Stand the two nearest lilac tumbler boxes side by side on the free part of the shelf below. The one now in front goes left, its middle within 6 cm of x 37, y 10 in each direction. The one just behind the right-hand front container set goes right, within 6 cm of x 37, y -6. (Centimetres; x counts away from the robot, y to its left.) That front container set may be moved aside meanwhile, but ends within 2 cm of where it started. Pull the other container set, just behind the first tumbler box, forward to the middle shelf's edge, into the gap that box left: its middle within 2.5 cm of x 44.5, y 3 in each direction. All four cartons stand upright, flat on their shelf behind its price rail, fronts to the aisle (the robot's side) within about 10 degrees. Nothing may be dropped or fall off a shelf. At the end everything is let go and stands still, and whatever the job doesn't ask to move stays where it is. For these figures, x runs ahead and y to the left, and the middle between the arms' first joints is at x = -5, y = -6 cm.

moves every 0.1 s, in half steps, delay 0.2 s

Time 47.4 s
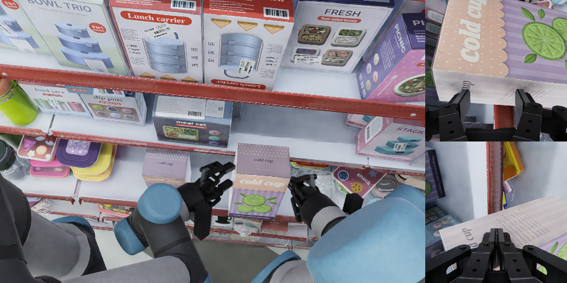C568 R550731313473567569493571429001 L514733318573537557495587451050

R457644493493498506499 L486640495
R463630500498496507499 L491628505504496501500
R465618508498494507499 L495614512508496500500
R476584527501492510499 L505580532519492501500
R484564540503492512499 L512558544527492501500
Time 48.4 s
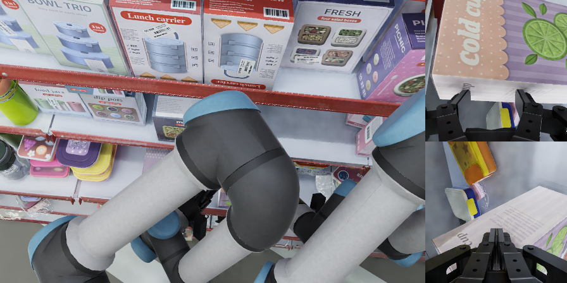C568 R544777325465564568493571429001 L508778329564527572496595468050

R486524516505494505499 L515522523506496498500
R485516506 L514514515
R484510502503500503499 L515508510501500498500
R484504496 L514502505
R484502494 L515498500
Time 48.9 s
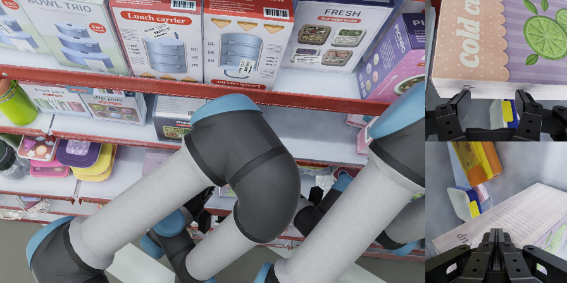C568 R545784331462560570494574433001 L509784335560523577497597474050

R483500492 L514496498
R485498492 L514496498
R485498492 L514496498
R485498492 L514496498
R485498492 L514496498
R485498492 L514496498
R485500492 L514498498
R487502491 L512498499
R497502490 L504498499
R506500490 L494498500
R511486478496500501499 L487484489493504498500
R512470470495504497499 L481470476485504500500
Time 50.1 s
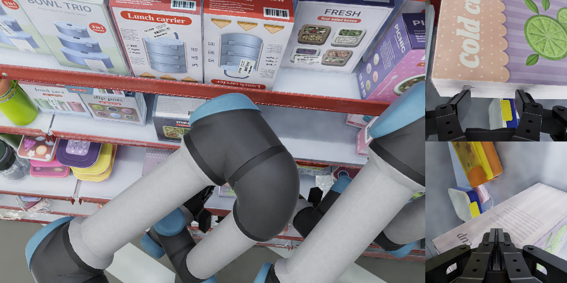C568 R545784331462559571493575434001 L508785336560522577497597474050

R508448452492510492514 L482446459473506501500
R506434446493514490507 L484434450467508501500
R498418449495512489516 L481418453465508499500
R495410460499510490505 L475410461466508499500
R486394479507506494521 L464392483475504499508
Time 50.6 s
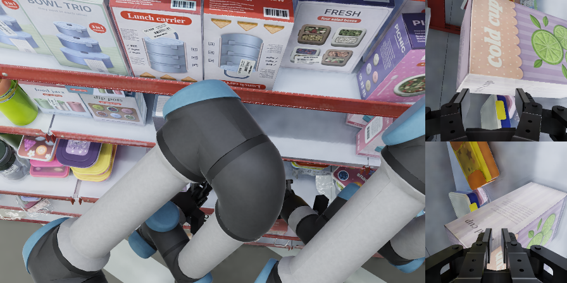C568 R547775323468564570493572431011 L505776329563535569495591459050

R479384493512504497515 L457380495481502499508
R465382508516502498524 L442380508490496503509
R455388510518502497513 L430386511493494504500
R442398514520502497520 L416396517500490506500
R438404517520502497511 L408398519504488507500
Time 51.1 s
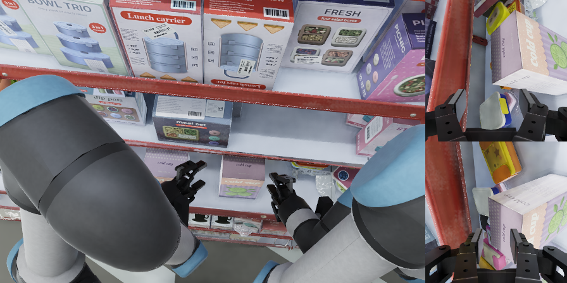C568 R542751320474560576493577437035 L495752326564546562494583444059

R431410519519504495517 L402406521507486509500
R431412521519504495509 L402408521507484509500
R428424524519506495509 L399420524509480510500
R425434527519506495500 L397430524511476511500
R437454521515506496500 L415452522510480512500
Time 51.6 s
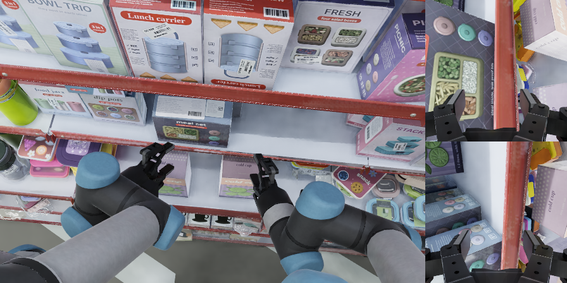C568 R528730324478549585495586449058 L474731330554548569494584446059

R453466517512504497500 L436464516507484509500
R479484508506502498500 L469484507504492505500
R489494505 L486490502
L498498501
hold
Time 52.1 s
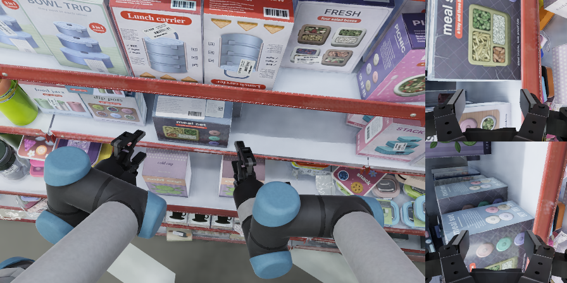C568 R518722328482541590496591458060 L459722334542547578495586450059

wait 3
R501500512 L503500512502498499500
R501502525 L504502524502494501500
R502504551 L508504550505490505500
R503508570 L510506568508486508500
R505508584 L514506581510484507500
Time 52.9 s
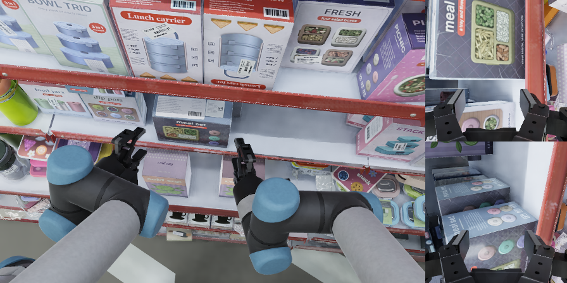C568 R517722331482541590496591458060 L460722337539546579496587451059

R505508584 L514506581510482507500
R498506569 L516506566508486506500
R492506554 L520506549507490504500
R487504527 L521504523
R485502513 L521502509
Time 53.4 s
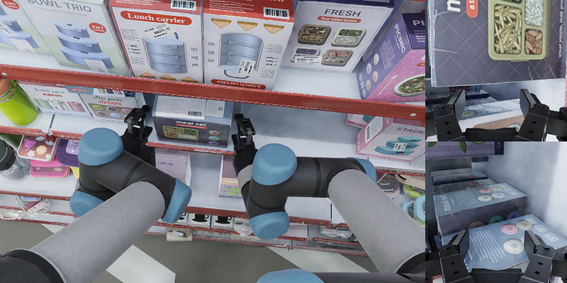C568 R517723348482541590496591458060 L462723353527542586496590457059

R486498502 L516498500
R488496501 L515496500
R490482501 L510482499
R490468501 L513468501
R492462500 L513462501
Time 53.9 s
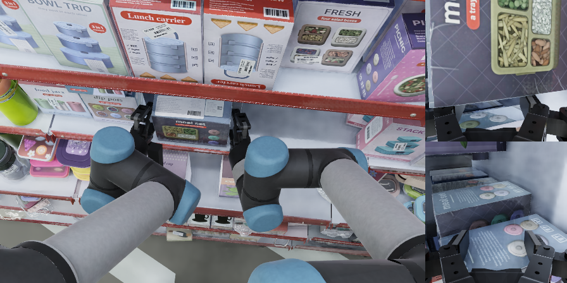C568 R516723350483541590496590458060 L464723355525542588496591458059

R492468500 L513468503
R492480500 L513482501
R492488500 L513488503
R492494500 L513494503
R492494500 L513494503
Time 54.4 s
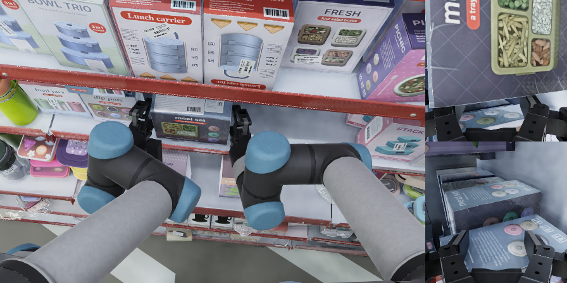C568 R516718350484541590496590457060 L464718354524542588496591458059

R492494500 L513496501
R492494500 L513496501
R492494500 L513496501
R492494500 L513496501
R501494496 L522494498
R510492493 L531494493
R542492486 L565492488501510496500
R568492483501494502500 L593494485500514492500
R600494480501494502500 L626496484499524488500
R613496481501494502500 L639496486498530486500
